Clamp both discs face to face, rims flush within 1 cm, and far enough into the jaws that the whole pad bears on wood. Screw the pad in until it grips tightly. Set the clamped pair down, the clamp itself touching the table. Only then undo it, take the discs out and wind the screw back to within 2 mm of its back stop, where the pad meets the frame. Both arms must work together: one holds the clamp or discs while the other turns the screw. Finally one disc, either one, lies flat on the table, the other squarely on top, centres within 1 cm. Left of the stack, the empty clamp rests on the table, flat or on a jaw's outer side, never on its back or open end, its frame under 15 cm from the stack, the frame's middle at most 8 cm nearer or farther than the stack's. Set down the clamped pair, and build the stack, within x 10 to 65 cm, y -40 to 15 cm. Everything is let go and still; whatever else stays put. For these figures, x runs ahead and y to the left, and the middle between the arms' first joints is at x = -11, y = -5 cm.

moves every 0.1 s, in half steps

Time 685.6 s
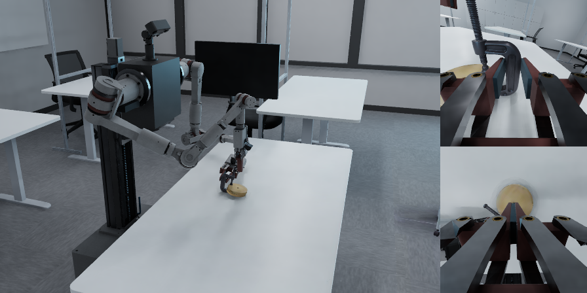C521 R521694684501600499465499406000e467662636 L502706687464512407408481533021e467698822

R494498525
R487496524
R485494523
R487496522
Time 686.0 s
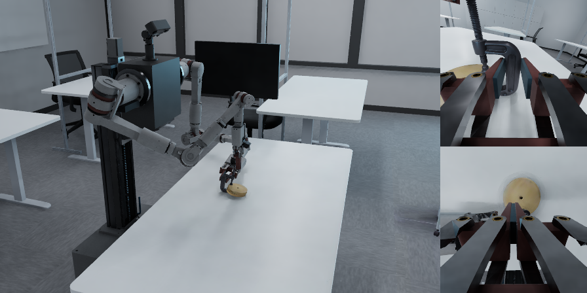C521 R520693688501600499465499406000e467662640 L502706687464512407408482533021e467698822

R482496515
R475496507
R472496506
R474496505
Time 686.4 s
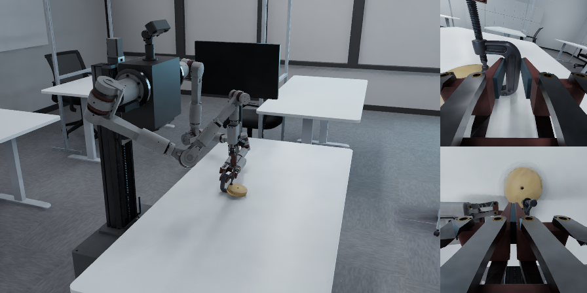C521 R514692690501600499465499406000e466664641 L502706687464512407408481533021e467698822

R477496496
R479496489
R478498487
R480498486
